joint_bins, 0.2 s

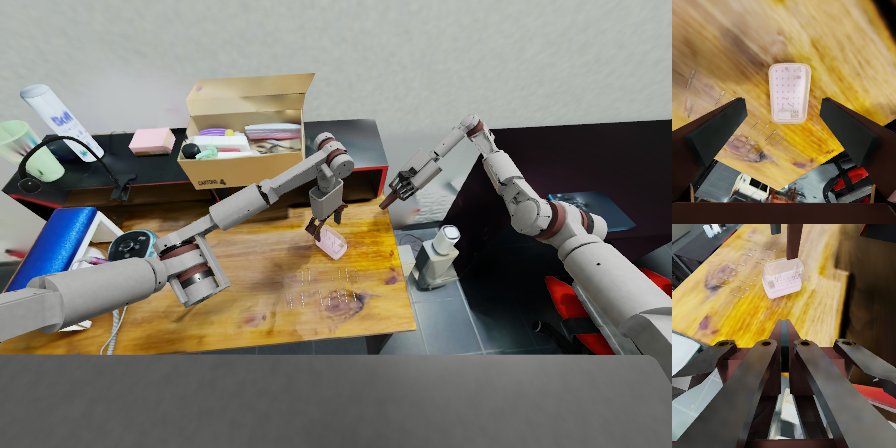R joints 162 -86 -76 -7 25 103 -121, 653 -160 114, -31 63 -71, 90 44 0, 0. L joints -130 -105 149 -71 -27 103 -110, 567 17 94, -1 0 -100, 73 -68 -1, 77. Torso joints 634. Base. Head 0 55. Camera 114 -3 774, 58 -1 -82, 0 -100 1

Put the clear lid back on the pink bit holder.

128 128 128 128 128 128 128 0 127 131 126 123 126 132 128 254 128 128 128 128 128 128
